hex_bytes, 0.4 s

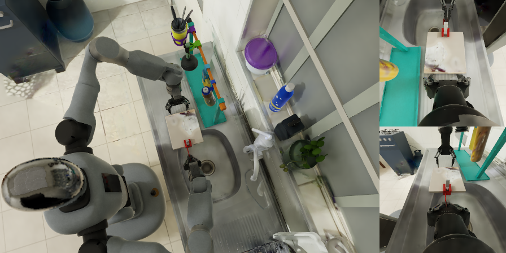R -7 1435 267, -17 74 65, 97 0 25, 4. L -65 1438 516, 8 94 -33, -96 -1 -27, 90. Camera 1444, 0 96 29, 100 0 0

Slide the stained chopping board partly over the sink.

8207FF817800800800FFF7FC7FD7FE8008008001CB
